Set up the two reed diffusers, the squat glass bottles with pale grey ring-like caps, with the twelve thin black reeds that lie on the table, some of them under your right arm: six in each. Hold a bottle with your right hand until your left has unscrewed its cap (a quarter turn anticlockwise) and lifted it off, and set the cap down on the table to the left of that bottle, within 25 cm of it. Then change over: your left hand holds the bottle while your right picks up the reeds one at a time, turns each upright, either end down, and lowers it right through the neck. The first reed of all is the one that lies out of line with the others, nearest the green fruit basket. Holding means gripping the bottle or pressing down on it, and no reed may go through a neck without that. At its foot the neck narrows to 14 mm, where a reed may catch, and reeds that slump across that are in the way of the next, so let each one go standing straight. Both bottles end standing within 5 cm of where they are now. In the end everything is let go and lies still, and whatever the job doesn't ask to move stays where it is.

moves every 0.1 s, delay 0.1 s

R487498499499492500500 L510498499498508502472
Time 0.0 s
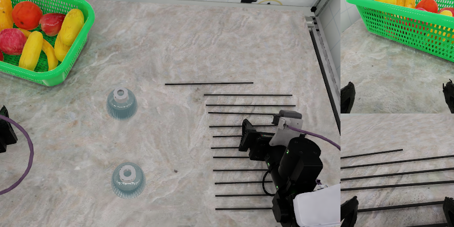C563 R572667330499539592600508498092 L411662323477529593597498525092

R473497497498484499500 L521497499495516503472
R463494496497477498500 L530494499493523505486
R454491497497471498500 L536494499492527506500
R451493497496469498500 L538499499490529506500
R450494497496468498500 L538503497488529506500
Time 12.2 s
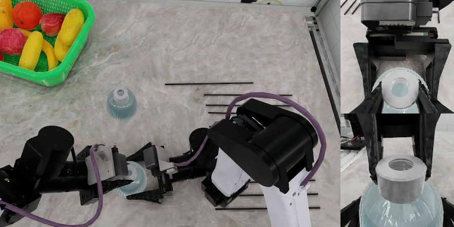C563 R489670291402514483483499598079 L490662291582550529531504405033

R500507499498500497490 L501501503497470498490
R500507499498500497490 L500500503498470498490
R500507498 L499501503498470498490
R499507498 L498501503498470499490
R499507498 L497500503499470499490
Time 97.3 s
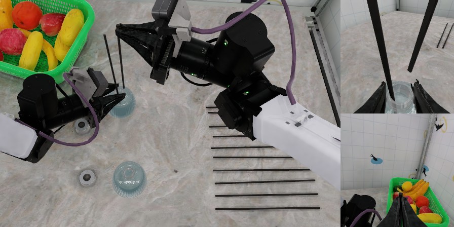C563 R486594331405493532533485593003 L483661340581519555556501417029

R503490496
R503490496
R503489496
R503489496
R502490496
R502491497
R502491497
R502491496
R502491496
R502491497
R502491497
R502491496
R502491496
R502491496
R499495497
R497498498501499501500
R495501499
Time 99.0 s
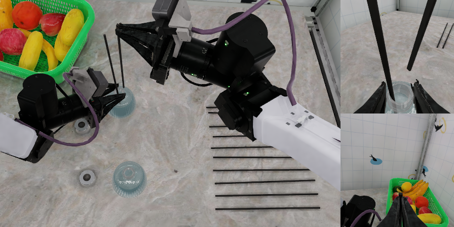C563 R486593331406492532533485593003 L483661340581519555556501417029

R496502500
R495505502
R494509503
R493512505499499499500
R492516506
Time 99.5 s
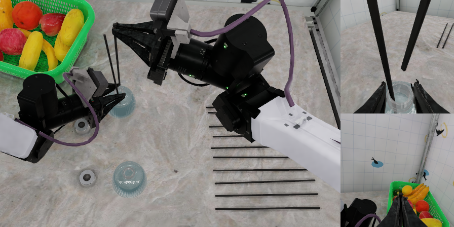C563 R485592330405489531532483593003 L483661340581519555556501417029

R493516506498499498500
R495513505
R497509504
R497508504
R497509504
R497509504
R497509504
R497509504
R497509504
R497509504
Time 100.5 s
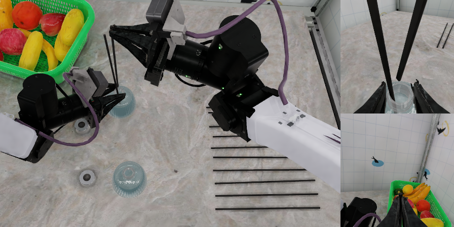C563 R484594331405490530532484593003 L483661340581519555556501417029

R497508503
R498504501
hold
hold
hold
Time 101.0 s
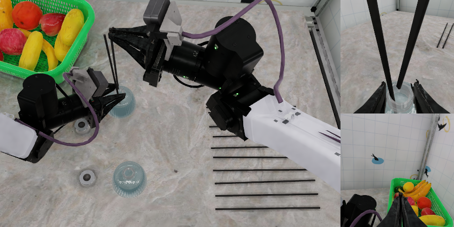C563 R483596331405492530531485594003 L483661340581519555556501417029

hold
R499498499
R498503501500500500500
R497508503498500499500
R496513505
R496515506497500498500
R496515506497500498500
R496513505
R496513505498500499500
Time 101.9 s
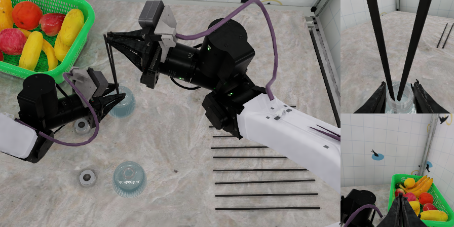C563 R482602333405495531531487594003 L483661340581519555556501417029

R496513505498500499500
R498512506496500500500
R499511506495500501500
R499511507494500501500
R500511508493501502500
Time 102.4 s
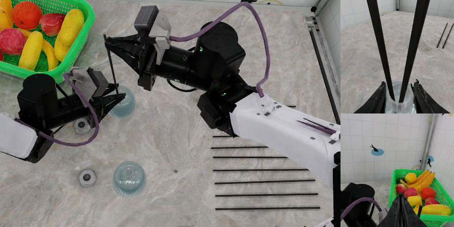C563 R480607335405498531531491595003 L483661340581519555556501417029

R499513508494500501500
R498514507494500501500
R499512506495500501500
R499511505495500501500
R499509504495500501500
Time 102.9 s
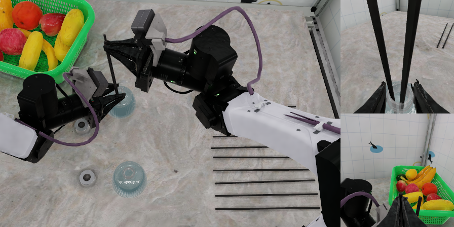C563 R479612337405499531531493595003 L483661340581519555556501417029

R498510504495500500500
R498510504495500500500
R499510504495500500500
R499511503495500500500
R499510503495500500500
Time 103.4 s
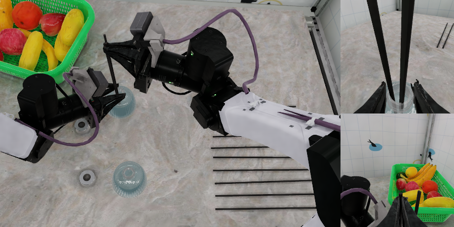C563 R479614338405500531531495595003 L483661340581519555556501417029

R499509502495500500500
R499507502496500500500
R499507502496500500500
R499507501496500500500
R499507501496500500500
R500507501496500500500
R499507501496499500500
R499507501496499500500
R499507501496500500500
R500507501496500499500
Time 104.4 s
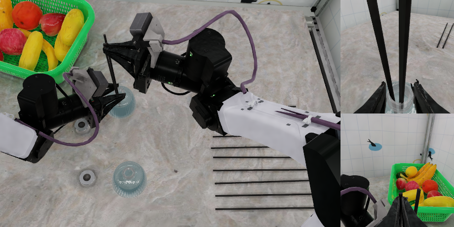C563 R478615339405499531531495595003 L483661340581519555556501417029

R500507501496500499500
R500507501496500499500
R500507501496500499500
R500507501496500499514
R500507501496500499510
R500507501496500499505
R500506501496500499500
R500505500497500499500
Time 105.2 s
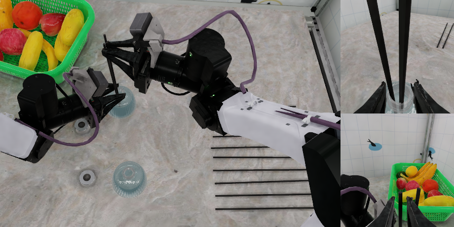C563 R478616339405500531531497595013 L483661340581519555556501417029

R500504500
R500502500
R515487493
R530471486
R537471483498499493500
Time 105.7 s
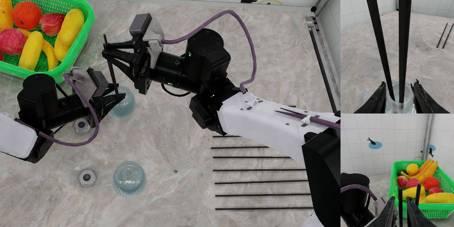C563 R480617338405504531531500595013 L483661340581519555556501417029

R539470482500498489500
R535483482499496485500
R530496483497495481500
R530500483497494480500
R531497481498494480500
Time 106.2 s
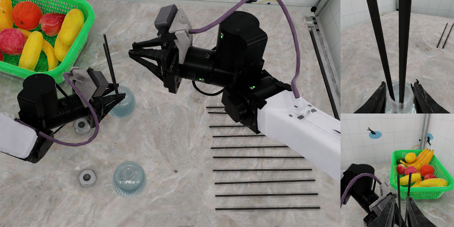C563 R493612335407520531532498595013 L483661340581519555556501417029

R533495479499494480500
R534494478499494480500
R535497478498493479500
R537501479497493478500
R538507481497493476500
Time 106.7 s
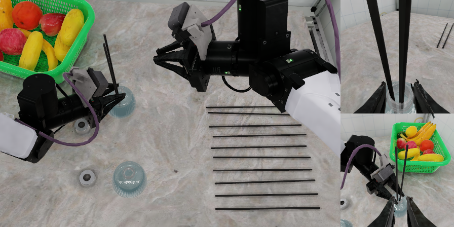C563 R503612333414542528528494596013 L483661340581519555556501417029

R540515484496494473500
R540526491494494471500
R540535495492495470500
R539539498492495469500
R538538498493495469500
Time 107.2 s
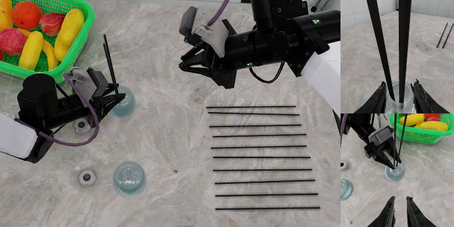C563 R515618333429567522520490597013 L483661340581519555556501417029

R537537499494494471500
R537537500495494472500
R532529499496495478500
R529528500496495480500
R528529502496494481500
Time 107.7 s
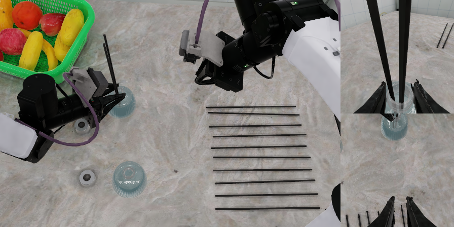C563 R525634336454588514512490599013 L483661340581519555556501417029

R527529502496494482500
R528533502496494481500
R529534502496494480500
R528534501496494481500
R527538502495493480500
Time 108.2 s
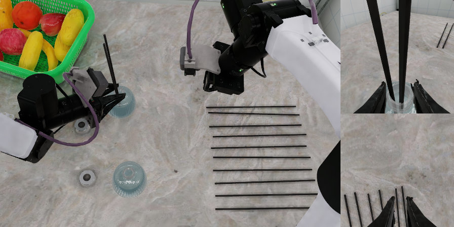C563 R532647339473596510504491599013 L483661340581519555556501417029

R526540502494493479500
R524539502494493480500
R519535503496495485500
R513527503498496491500
R508521502499496494500
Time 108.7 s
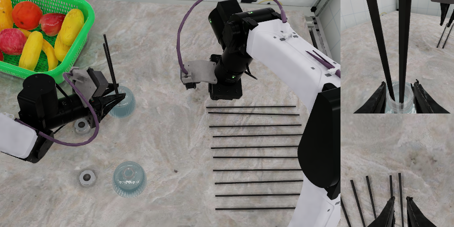C563 R540663343494600506499494600013 L483661340581519555556501417029

R506519501498497496500
R505518499497497497500
R505516497497497497500
R505514496497497497500
R505514496497497497500
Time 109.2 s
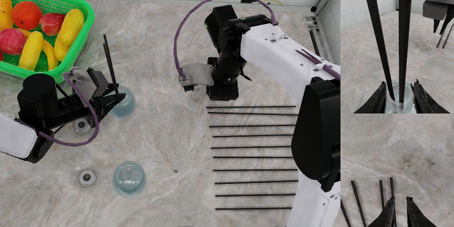C563 R540668345496600507498493600013 L483661340581519555556501417029

R505514495496497497500
R505515494496498497500
R505512493496498497500
R505508492496498498500
R505506492496498498500
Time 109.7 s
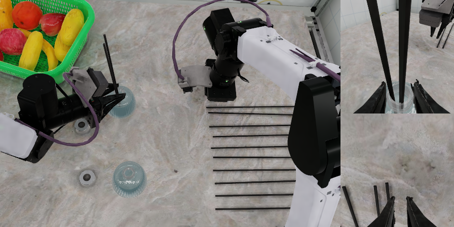C563 R540671346496600507497493600013 L483661340581519555556501417029

R505505491496498498500
R505505491495498498500
R505505491495498498500
R505505491495498498500
R505504491496498497500
R505503491496498497500
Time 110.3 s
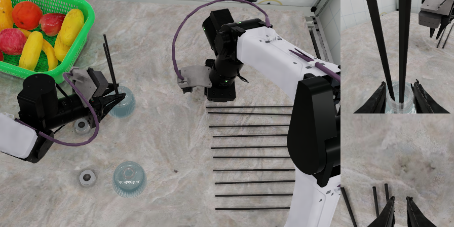C563 R540672347496600507497493600013 L483661340581519555556501417029

R505503491496498498500
R505503491496498498500
R504503491496498498500
R504503491496498498500
R504503491496499498500
R504503491496499498500
R504503491496499498500
R504503491496499498500
R504503491496499498500
R504503491496499499500
R504503491496499499500
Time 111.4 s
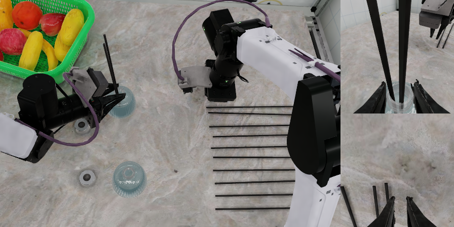C563 R540672346497600507496493600013 L483661340581519555556501417029

R503503493497499499500
R503502495
R502502495
R502501495
R502505494497499499505
R502507494496499499505
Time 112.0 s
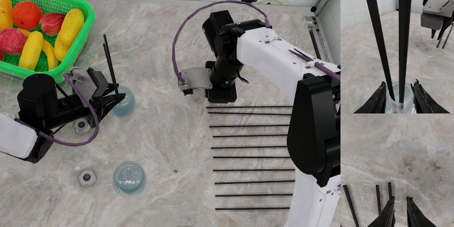C563 R540672346497600506495494600015 L483661340581519555556501417029

R503510493495499499500
R503511492495499499500
R502510492495498499500
R502508493496498499500
R502506494497499499500
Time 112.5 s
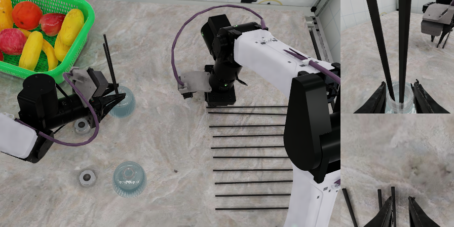C563 R541676344499600502494498600017 L483661340581519555556501417029

R502503495
R502501496
R502501496
R501501496
R501501496
R501501496
R502501496
R501501496
R501501496
R501501497
R501501497
R501501497
R501500496
R501500496
R501505495497500499500
R502510494495500499500
R502513493494500498500
R502514493495500498500
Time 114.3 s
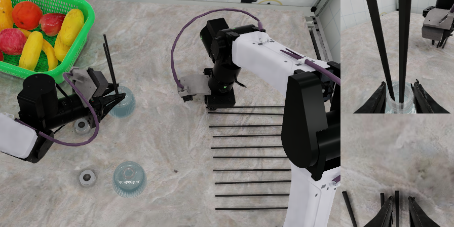C563 R541678343499600499494501600017 L483661340581519555556501417029

R502513493495500498500
R502515493494500498500
R502515493494500499495
R502515493495500499495
R502515492495500499493
R503515491494500498495
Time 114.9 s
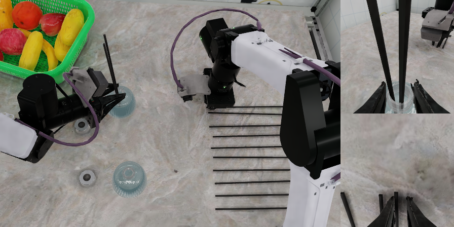C563 R541678344500600500494500600011 L483661340581519555556501417029

R503515490494500498495
R503515489493500498495
R503515488493500498495
R503515487493500498500
R503515487493500498500
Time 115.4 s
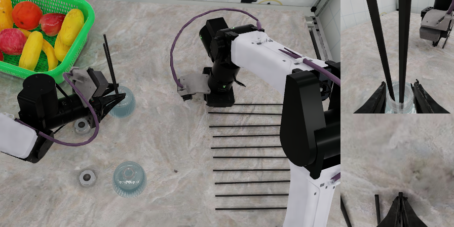C563 R541678345500600501494499600003 L483661340581519555556501417029

R503515487493500498500
R501501489494500499506
R500488491496500499500
R499475493498500500500
R497462498501500501500
R484444505505501507500
R472428508507502513500
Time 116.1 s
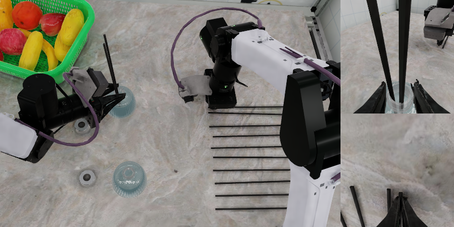C563 R542676342502600496494504600003 L483661340581519555556501417029

R459418506508503520500
R464433502506503519500
R461435497505504522500
R458433495504505524500
R450423497505506529500
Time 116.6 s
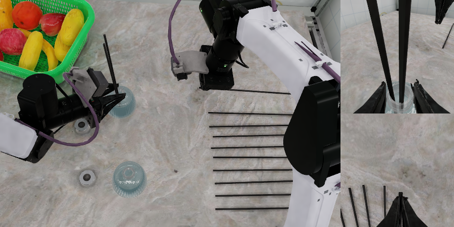C563 R532657345487599502495498600003 L483661340581519555556501417029

R459432498506505524500
R460428496506505526500
R461426495506505528500
R458418496507505532500
R466430495507504526500
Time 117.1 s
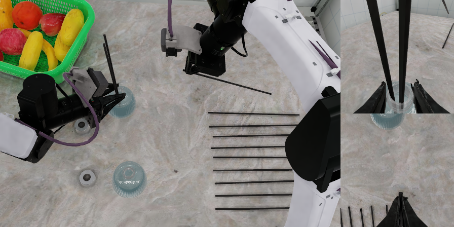C563 R518639346461592506502494600003 L483661340581519555556501417029

R465426494508504528500
R465424494508504530500
R471434497508503526500
R470427498510503528500
R469423498512503531500
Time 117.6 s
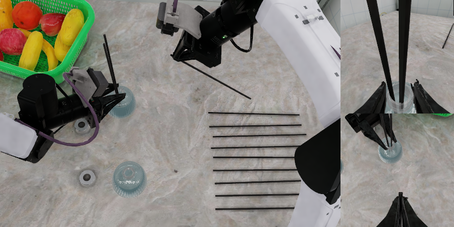C563 R511625344443582509510495599003 L483661340581519555556501417029

R474432499512502527500
R474429496512502529500
R474430494511502531500
R473428493512502534500
R474425491513502536500
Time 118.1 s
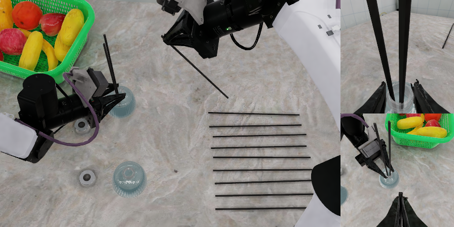C563 R505611343426565518519495598003 L483661340581519555556501417029

R475421491515502537500
R480430494514500530500
R482432494515499529500
R483434492515499530500
R485437486515500531500
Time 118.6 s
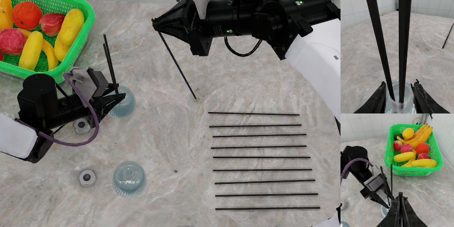C563 R500601342413541527528497596003 L483661340581519555556501417029

R485432484516500532500
R487428484518500532500
R489429483519500532500
R493436483519500531500
R497441483519501530500
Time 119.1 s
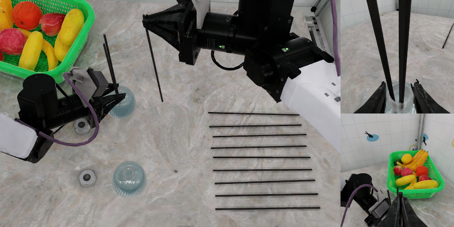C563 R496596339407516532533503594003 L483661340581519555556501417029

R498451488518501525500
R498456492517501519500
R498459495517501515500
R498466497515501512500
R499476498512500509500
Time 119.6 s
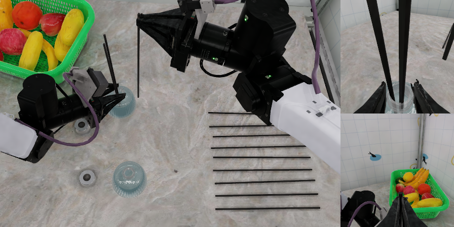C563 R494593337406498534534501594003 L483661340581519555556501417029

R498482499510500508500
R498484499509500507500
R498484498509500507500
R498483498509501506500
R499482498508501506500
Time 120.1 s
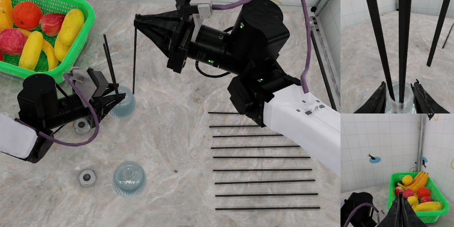C563 R493595338406496534534501594003 L483661340581519555556501417029

R500480497508501506500
R501479497508500506500
R501478497508500506500
R501478497508500506500
R501478496508500506500
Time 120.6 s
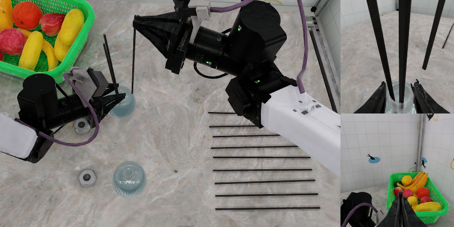C563 R493596338406496534534500594003 L483661340581519555556501417029

R501478496507500506500
R501479496507500505500
R501479496507500505500
R501479496507500505500
R501479496507500505500
R501479496507500505500
R501479496507500505500
R501480496507500505500
R501482497506500504500
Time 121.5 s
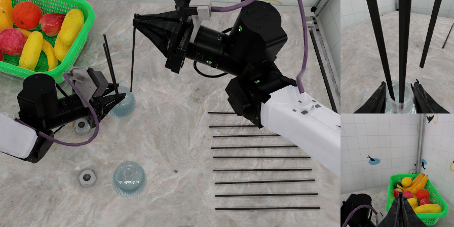C563 R493594338406493534534499594003 L483661340581519555556501417029

R501486497505500503500
R501488497504500503500
R501489497504500502500
R501490498503500502500
R501491498503500502500
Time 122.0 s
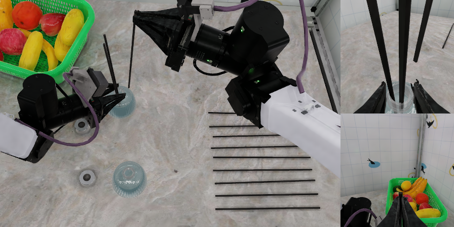C563 R493593338406491534534498594003 L483661340581519555556501417029

R501491498503500502500
R501491498503500502500
R501491498503500502500
R500492498503500501500
R500492498
R500493498
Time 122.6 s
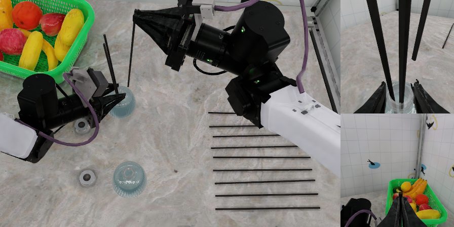C563 R493592338406491533534498594003 L483661340581519555556501417029

R500493498
R501493498
R501493498
R501493498
R501493498
R501493498
R501493498
R501494498
R500494498
R497498499
R494501499502499501500
R492504500
R494505502
R494509504500499500500
R493513506
R492517507
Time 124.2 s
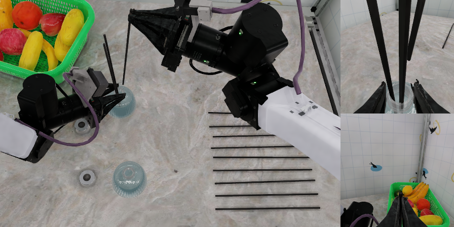C563 R491591336406488531532495595003 L483661340581519555556501417029

R491517506499498499500
R492515506
R494512505
R496509504
R497507503
